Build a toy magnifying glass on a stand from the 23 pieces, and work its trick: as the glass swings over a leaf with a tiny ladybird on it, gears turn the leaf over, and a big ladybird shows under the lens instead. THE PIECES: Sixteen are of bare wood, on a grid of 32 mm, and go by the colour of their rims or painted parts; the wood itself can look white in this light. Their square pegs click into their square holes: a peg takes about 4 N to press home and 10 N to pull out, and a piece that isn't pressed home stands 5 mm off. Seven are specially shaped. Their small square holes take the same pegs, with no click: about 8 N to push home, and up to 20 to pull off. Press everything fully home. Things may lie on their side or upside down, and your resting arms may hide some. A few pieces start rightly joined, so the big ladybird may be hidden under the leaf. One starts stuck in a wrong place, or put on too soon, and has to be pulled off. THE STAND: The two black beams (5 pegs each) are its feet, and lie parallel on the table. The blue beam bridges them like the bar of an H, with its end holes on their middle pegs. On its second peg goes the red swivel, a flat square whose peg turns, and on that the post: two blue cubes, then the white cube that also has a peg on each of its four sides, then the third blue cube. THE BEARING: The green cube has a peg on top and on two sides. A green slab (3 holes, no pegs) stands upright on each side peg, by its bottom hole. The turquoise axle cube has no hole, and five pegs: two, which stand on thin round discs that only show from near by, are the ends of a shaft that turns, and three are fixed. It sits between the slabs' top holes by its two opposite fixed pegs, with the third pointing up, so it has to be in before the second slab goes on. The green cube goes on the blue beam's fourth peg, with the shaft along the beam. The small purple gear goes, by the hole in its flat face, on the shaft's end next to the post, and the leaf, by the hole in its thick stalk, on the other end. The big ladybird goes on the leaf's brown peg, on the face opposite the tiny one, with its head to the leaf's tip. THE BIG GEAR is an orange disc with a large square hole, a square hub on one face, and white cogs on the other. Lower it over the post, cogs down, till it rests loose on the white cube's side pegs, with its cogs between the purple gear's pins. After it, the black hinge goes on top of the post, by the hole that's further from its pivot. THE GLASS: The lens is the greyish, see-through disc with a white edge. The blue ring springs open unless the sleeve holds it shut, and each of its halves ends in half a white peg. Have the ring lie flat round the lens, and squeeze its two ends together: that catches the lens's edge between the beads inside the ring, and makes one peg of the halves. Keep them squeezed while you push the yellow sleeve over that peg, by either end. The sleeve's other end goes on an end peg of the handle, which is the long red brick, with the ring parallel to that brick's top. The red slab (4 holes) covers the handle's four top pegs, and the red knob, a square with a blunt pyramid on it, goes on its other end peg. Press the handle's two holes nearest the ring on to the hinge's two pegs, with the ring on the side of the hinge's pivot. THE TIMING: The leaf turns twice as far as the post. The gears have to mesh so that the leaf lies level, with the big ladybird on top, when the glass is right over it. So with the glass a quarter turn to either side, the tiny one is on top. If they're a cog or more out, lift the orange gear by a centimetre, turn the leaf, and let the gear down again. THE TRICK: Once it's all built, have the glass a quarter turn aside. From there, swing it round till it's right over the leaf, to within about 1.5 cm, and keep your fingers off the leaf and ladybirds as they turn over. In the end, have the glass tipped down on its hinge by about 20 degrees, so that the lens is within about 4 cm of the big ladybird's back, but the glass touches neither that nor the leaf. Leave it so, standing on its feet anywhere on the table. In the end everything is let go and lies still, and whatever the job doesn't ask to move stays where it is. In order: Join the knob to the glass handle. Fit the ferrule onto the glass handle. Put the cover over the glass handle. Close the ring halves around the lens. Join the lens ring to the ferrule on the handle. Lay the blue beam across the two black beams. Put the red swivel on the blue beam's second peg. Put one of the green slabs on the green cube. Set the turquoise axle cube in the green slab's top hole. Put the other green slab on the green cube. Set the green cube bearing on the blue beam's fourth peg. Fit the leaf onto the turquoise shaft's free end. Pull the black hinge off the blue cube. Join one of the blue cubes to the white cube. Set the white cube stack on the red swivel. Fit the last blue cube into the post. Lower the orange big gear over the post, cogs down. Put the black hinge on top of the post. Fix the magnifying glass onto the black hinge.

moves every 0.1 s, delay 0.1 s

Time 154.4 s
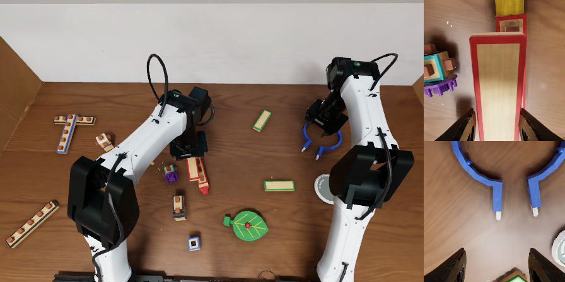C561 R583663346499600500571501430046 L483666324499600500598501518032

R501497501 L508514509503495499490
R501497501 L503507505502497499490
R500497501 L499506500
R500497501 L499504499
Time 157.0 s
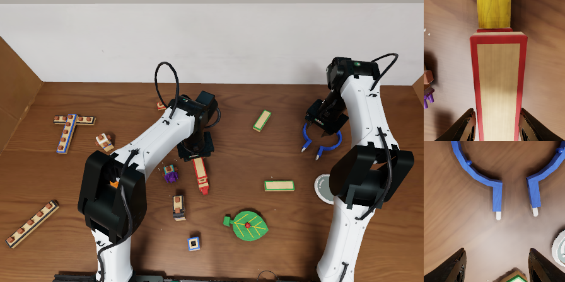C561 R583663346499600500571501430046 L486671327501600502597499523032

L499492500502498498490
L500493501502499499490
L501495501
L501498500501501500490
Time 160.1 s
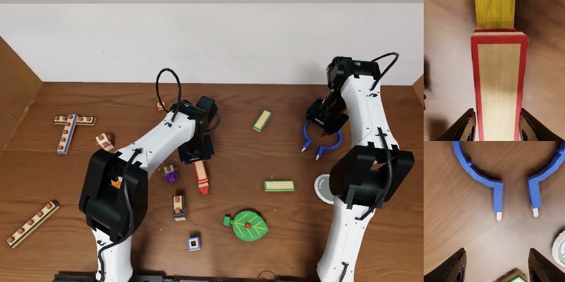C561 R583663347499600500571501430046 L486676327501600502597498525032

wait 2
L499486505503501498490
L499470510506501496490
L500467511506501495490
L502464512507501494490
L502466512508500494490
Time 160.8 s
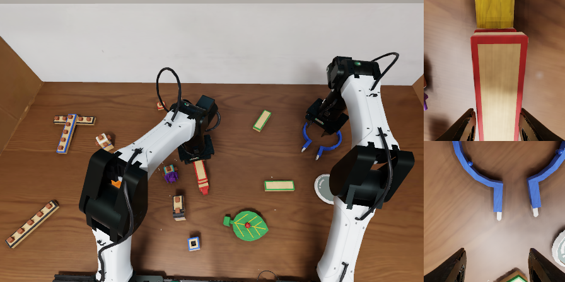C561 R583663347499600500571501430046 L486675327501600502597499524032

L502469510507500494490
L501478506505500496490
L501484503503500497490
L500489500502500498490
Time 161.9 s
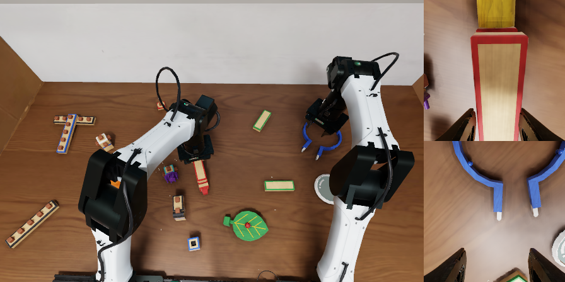C561 R583663347499600500571501430045 L486675326501600502597499523031

hold
L500500500
hold
L500500500
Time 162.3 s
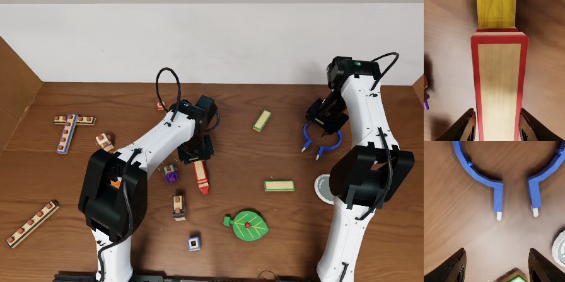C561 R583663347499600500571501430045 L486675326501600502597499523031

L500500500
L500501500
L500502500
hold
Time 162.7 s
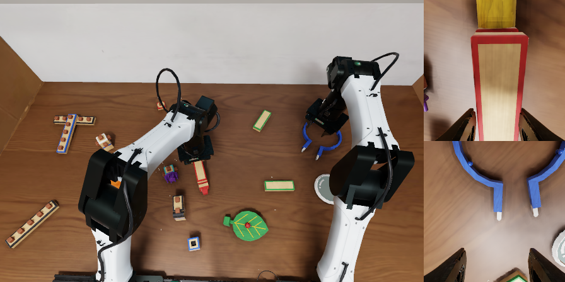C561 R583663347499600500571501430045 L486676326501600502597499523031

hold
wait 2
L500502500500498501490
L501504500
L497522493496498503490
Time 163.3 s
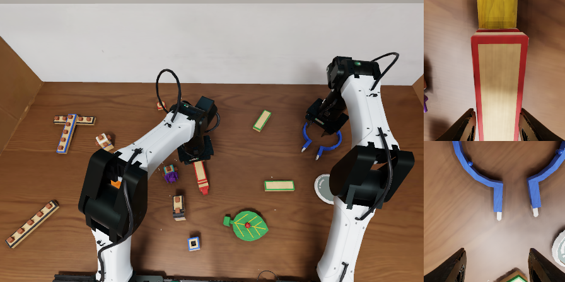C561 R583663347499600500571501430045 L486676327501600502597499524031

L493539486491499505490
L489548478487499507490
L485561470483499509490
L481570463479499511490
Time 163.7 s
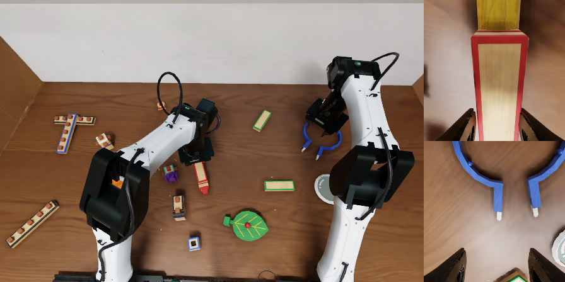C561 R583663347499600500571501430045 L486678327500600502597499525031

L479577458477499512490
L479574459478499511490
L479574459478500511490
L479573458477500511490
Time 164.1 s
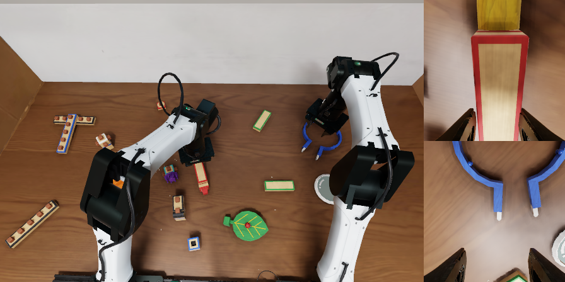C561 R583663347499600500571501430045 L486679327500600502597500525031

L479573458477500511490
L486551472484500508490
L493530485491500504490
L497511494496500502490
L501495502500500499490
L500498501
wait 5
L502498501
L502499501
L502499501
L501498501
L501499501
L501499501
L502499501
L502498501500500500526
L501498501500500500526
L501498502500500499521
L502495503
L502494503
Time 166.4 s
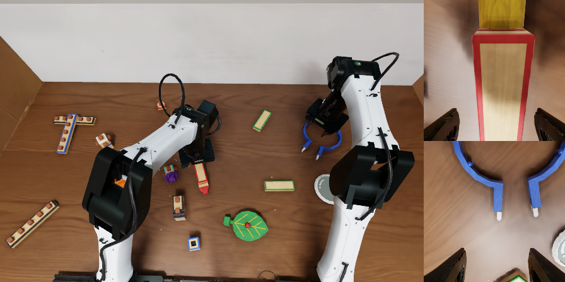C561 R583662347499600500571501430045 L485680326499600501597501525056

L503494503
L503494503
L502494503
L502494503
L502494503
L503494503
L503494503
L502494503
L502494503
L502494503
L502494503
L503494503
L503494503
L502495502
L501496501
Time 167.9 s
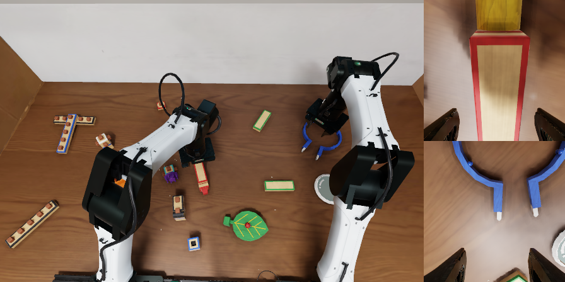C561 R583663347499600500571501430045 L486679326500600501597500525056

L501496501
L501496501
L501496501
L501496501
L500496501
L501496501
L501496501
L501496501
L500496501
R500502501501500500500 L500491501
R501504502503500500500 L500486500500500500500
R500514502 L501476501
R500521500 L502468503503500499500
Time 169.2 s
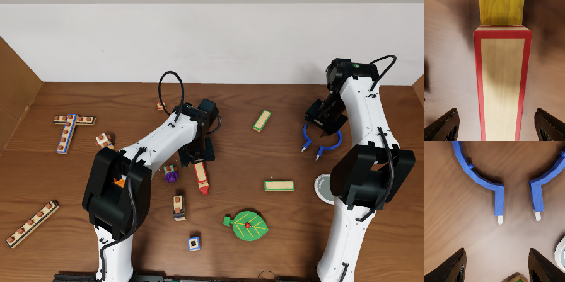C561 R583665347499600502571502430045 L485677326499600500597501525056

R500525499 L502471504504500498500
R500525498 L501474503504500498500
R500523498498500500500 L501480502503500499500
R500522497497500500500 L501485503503500499500
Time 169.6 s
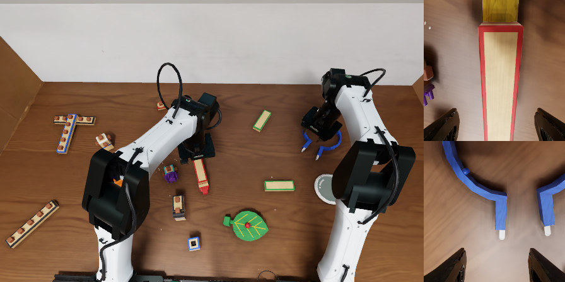C561 R583674347499600503571503430045 L486672326498600499597502525056

R500515498 L501488503503500499500
R500511498 L500490501
R500508499 L500491501
R500507500 L500491501
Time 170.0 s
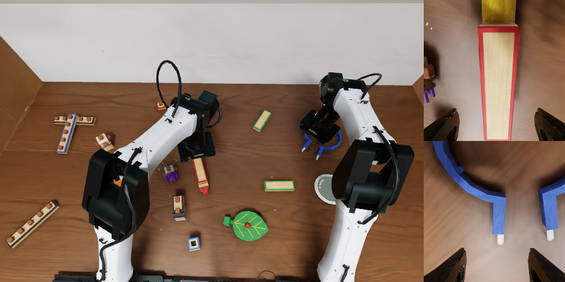C561 R583676347499600502571502430045 L486671326499600499597502525056

R500507500 L500491501
R500507500 L501491501
R500507500 L500491501
R499507500 L500492501
R499507500 L500491501
R500507500 L501491501
R499507500 L500492501
R499507500 L500492501
R500507500 L500491501
R500509500 L501492501
R501511501500500500500 L501492501
R501519499499500500494 L500492501
R501522497498500500494 L500491502
R501521497497500500500 L500492501
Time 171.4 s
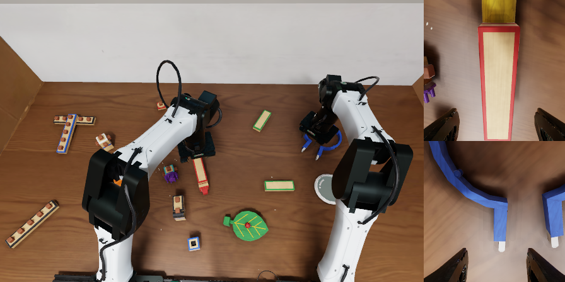C561 R583679347499600502571503430041 L486671326499600499597502525056

R501520498497500500500 L500492501
R501517498 L500492501
R501519497496500500500 L500492501
R501520497496500500500 L501492501
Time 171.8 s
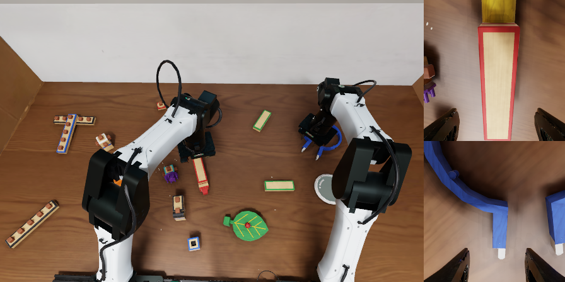C561 R583681347499600503571503430040 L486671326499600499597502525056

R501522498497500500500 L501492501
R501524497496500500500 L500492501
R501524496496500500500 L500492501
R501524498497500500500 L500492501
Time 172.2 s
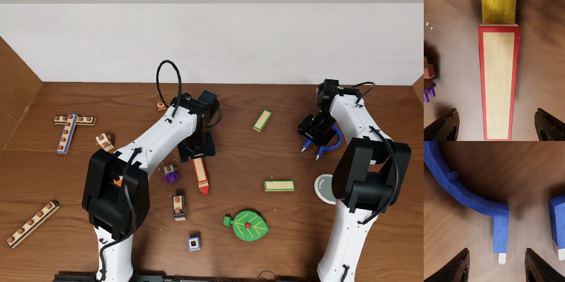C561 R583683347499600503571503430040 L486671326499600499597502525056

R501523496496500500500 L500492501
R501520496496500500500 L500492501
R501519496496500500500 L500492501
R501518496496500500500 L501494501
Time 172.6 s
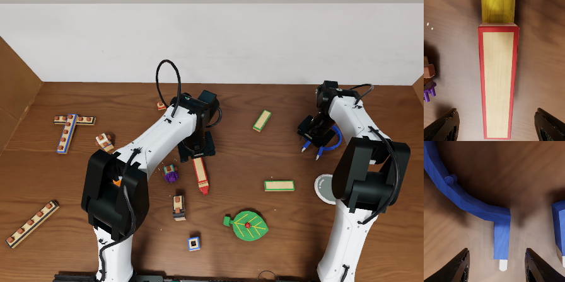C561 R583684347499600504571504430040 L486670326499600500597501525056

R501517496496500500500 L501497500
R501517497496500500500
R501517497496500500500
R501516497496500500500
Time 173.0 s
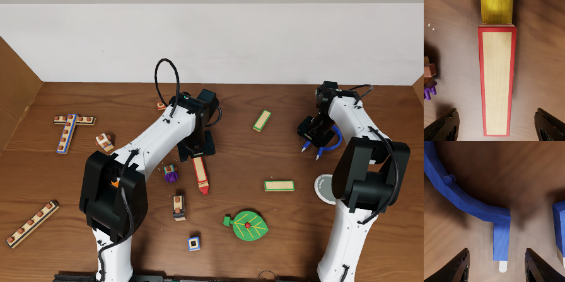C561 R583685347499600504571503430040 L486669326500600501597500525056

R501514497497500500500
R501513497497500500500
R501513497497500500500
R501513497497500500500
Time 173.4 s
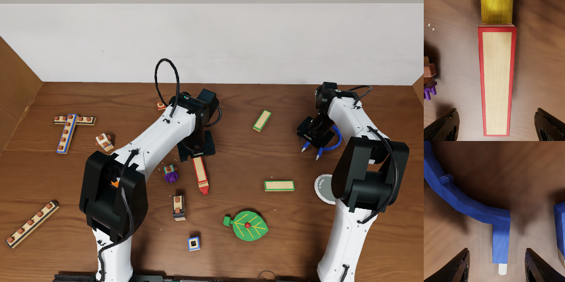C561 R583686347499600503571503430040 L486669327500600501597500525056

R501513497497500500500
R501513497497500500500
R501512498497500500500
R501512498497500500500
R501511498
R501509499
R501508499
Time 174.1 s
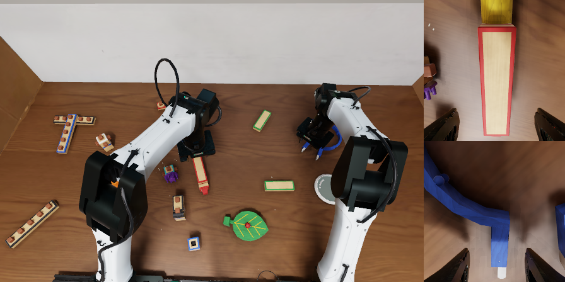C561 R583687347499600502571503430040 L486669327500600501597500525056

R501508499
R501508499
R501508499
R501508499
R501508499
R501507499
R501503500
hold
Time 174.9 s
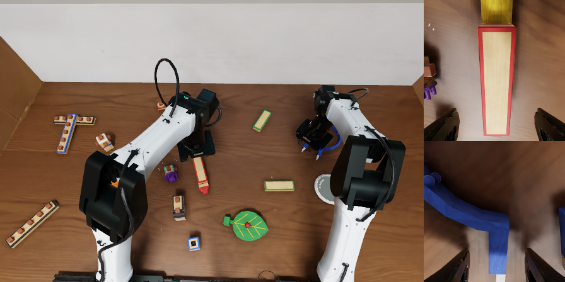C561 R583689346498600501571501430040 L486669327500600501597500525056

R502499501
R501499501
R501499501
R502499501
R501499501
R501499501
R502499501
R501499501
R501499501
R501499501500500500460
R502499501500500500460
R501499501500500500486
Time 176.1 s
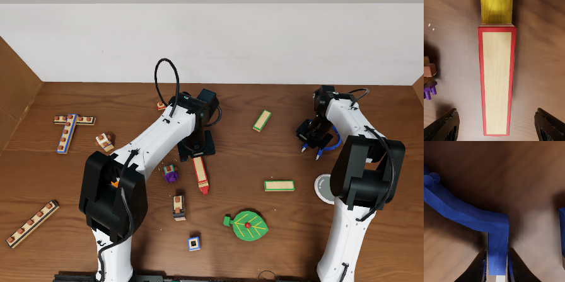C561 R583689346498600500571501430013 L486669327500600501597500525056

R501499501500500500489
R501499501500500500489
R502499501500500500489
R502499501
R501499502
R501499502
R502499502
R502499502
R501499502
R501499502
R502499502
R502499502
R501499502
R501499502
R502499502
R502499502
R501487502501500500490
R500475503503500500490
R500464500504503500490
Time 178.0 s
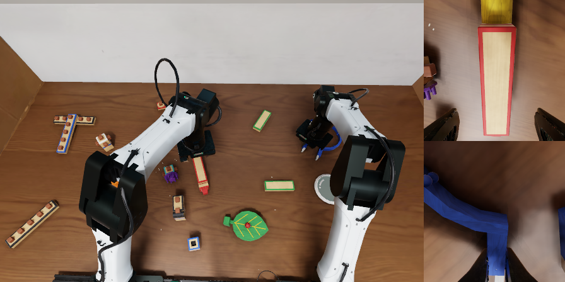C561 R582689345498600499571501429012 L486669327500600501597500525056

R499453499505506500490
R494448485505513500490
R489446476507520500490
R486452463507526500490
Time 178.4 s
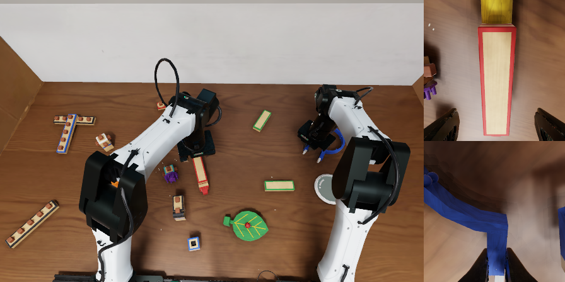C561 R582683340498600495566498425012 L486669327500600501597500525056

R484462456505529501490
R484478452504530501490
R483488450503531501490
R483497450503529501490
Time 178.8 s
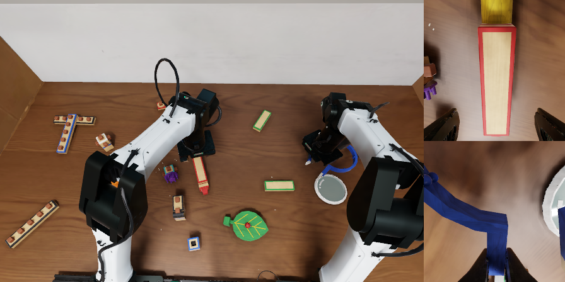C561 R579676324497600497542499409012 L486669327500600501597500525056

R485502453503528501490
R488508465503522501490
R490512476503516501490
R494511491503510500490
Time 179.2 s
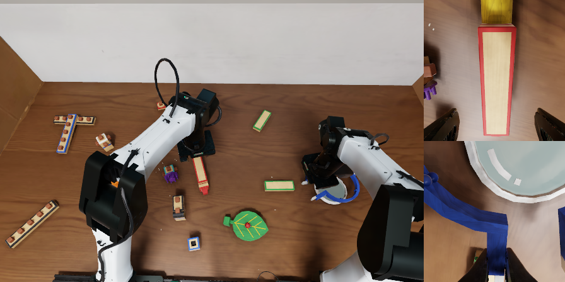C561 R575680309497600498517499402012 L486669327500600501597500525056

R496508498502506500490
R497501503503503500490
R497499501
R497499499
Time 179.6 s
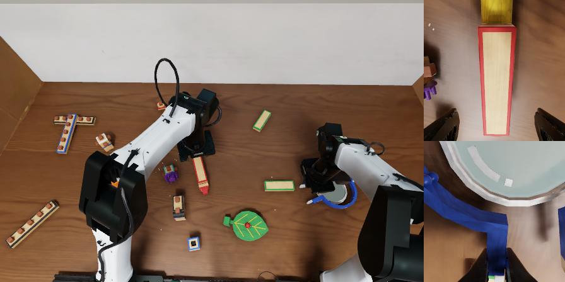C561 R575684308497600500511500401012 L486669327500600501597500525056

R497499499
R497499499
R497499499
R497499499
R497499499
R497498499
R497497500
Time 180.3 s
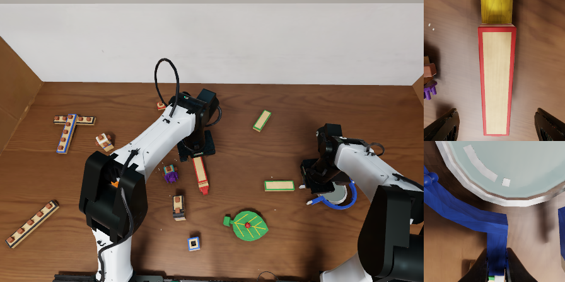C561 R575684307497600500510500401012 L486669327500600501597500525056

R498497501
R498497501
R498497501
R498501501
R498504501500500499490
R498507500
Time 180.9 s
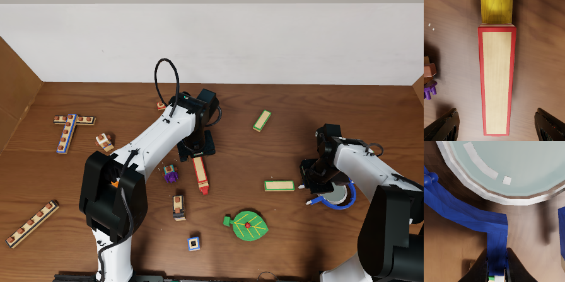C561 R574684308497600500510500401012 L486669327500600501597500525056

R498508500
R499510498
R500510498
R500507498
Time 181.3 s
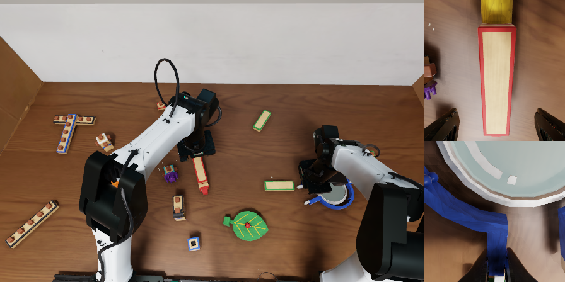C561 R574686308497600501510501400012 L486669327500600501597500525056

R500505499500499499490
R500503501
hold
hold
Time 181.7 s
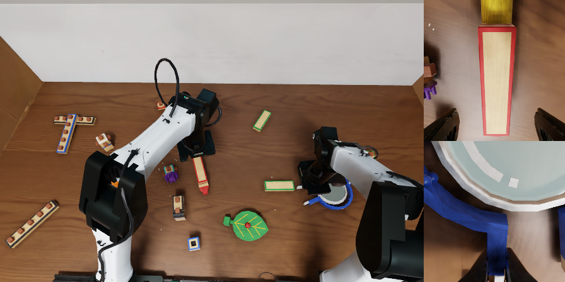C561 R574688308497600501510501400012 L486669327500600501597500525056

hold
hold
hold
hold
hold
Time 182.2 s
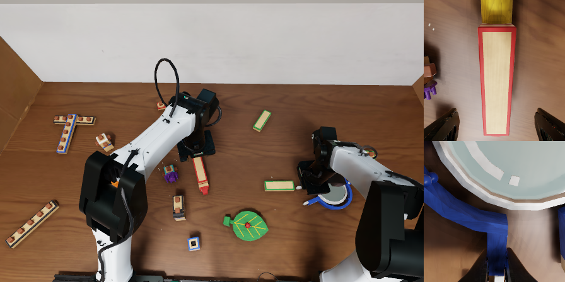C561 R573688308497600501510501401012 L486669327500600501597500525056

hold
R501499501501500499526
R501499501501500499526
R501499500500500500518
hold
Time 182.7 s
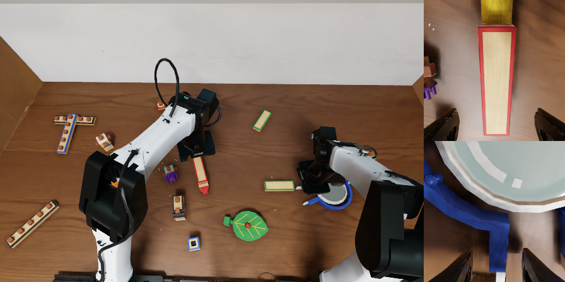C561 R574688308498600501510501401036 L486669327500600501597500525056

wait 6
R499485504503500500500 L501496495502501503500
R499470509505500499500 L502491489505501506500
R502457509506500500500 L504487485510502510500
R505446514508500501500 L503487482513501514500
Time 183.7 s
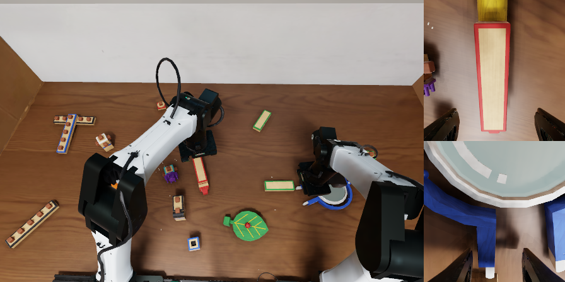C561 R573686306498600498510498401036 L488666325499600504597500524056

R509452508507496507527 L500494482516500517506
R513463502505492513527 L498499484518499518506
R512488494501490517529 L494502483519498517500
R506506492499488518517 L493502484521497516500
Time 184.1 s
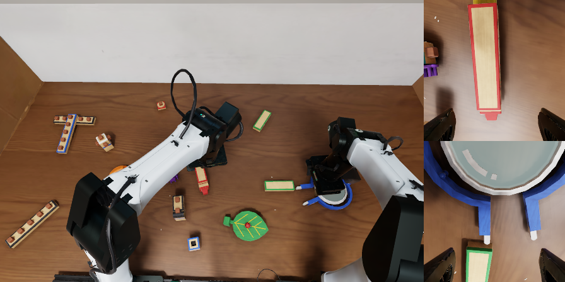C561 R577675305491600497512498401066 L492661318489597522598507521061

R501513495500488516515 L491503484522497515500
R499515497500490513508 L491504485523497514500
R498508500502493509500 L490508485524497512500
R497504500502495506500 L490509485525497511500
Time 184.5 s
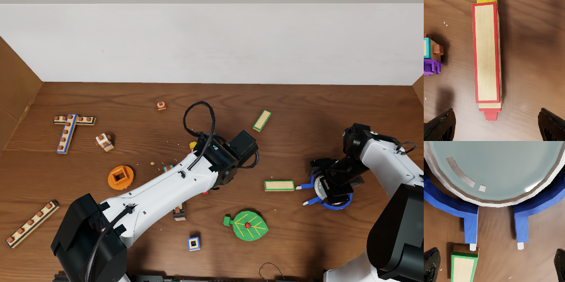C561 R580678303479597494520498402085 L494661312482589543597510521061

R497501500501497504500 L489511484525497509500
R497501499501499503500 L489512484526497508500
R498502500 L487514484526497506500
R498501499 L486515484526497505500
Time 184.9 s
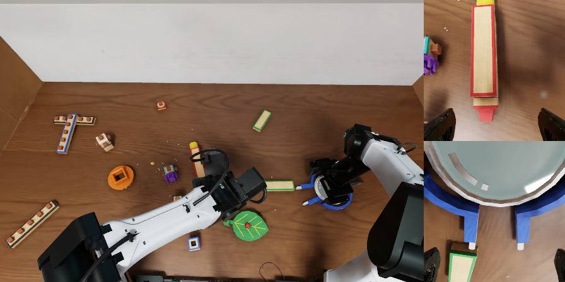C561 R579679303477597494523500403085 L496665306481575563597506522061

R498501499 L485515485524497504500
R498502499 L485515486523497504500
R497502499 L486512491519497503500
R496501499500499503500 L488511495516497504500
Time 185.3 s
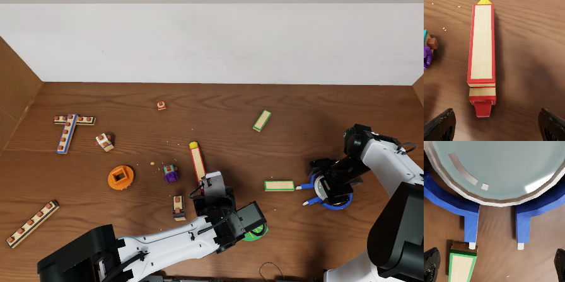C561 R579679303477597494523500403085 L496669301483562577597499523061

R496501499 L488509498511497505500
R496501500 L487510498507498507500
R497502500 L486511498504498508500
R497502500 L486512498502499508500
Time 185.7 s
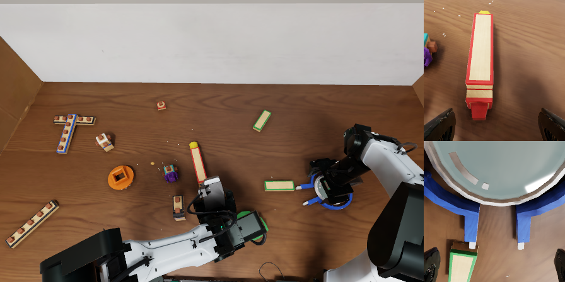C561 R579679303476597494523500403085 L497669300483553583597492524061

R497502500 L487513498502499508500
R497501500 L487513497502499508500
R497501500 L487513497502499508500
R497501500 L488513497501499508500
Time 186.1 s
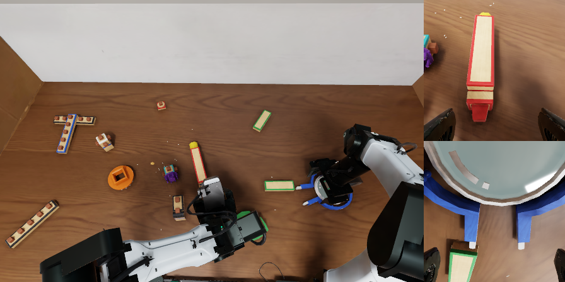C561 R579679303476597494524500403085 L497669300483552584597492524061

R498501500 L488513497501499508500
R498501500 L488513497501500508500
R498501500 L488513497501500509500
R498501499 L488513497501500509500
R498501500 L488513497501500509500
R498501499 L488513497501500509500
R498501499 L488513497501500509500
R498501500 L488513497501500509500
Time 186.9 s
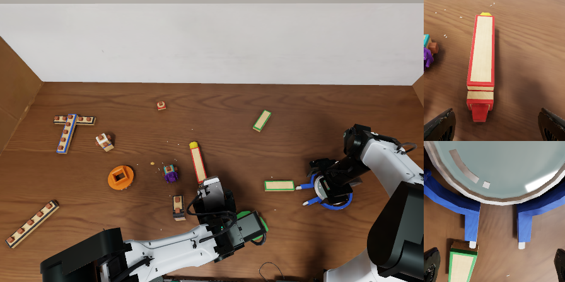C561 R579679303476597494524500403085 L496669300483552584597492525061

R498501499 L490510498501500507500
L494504499501500504500
R498501499 L498501500
R498501499
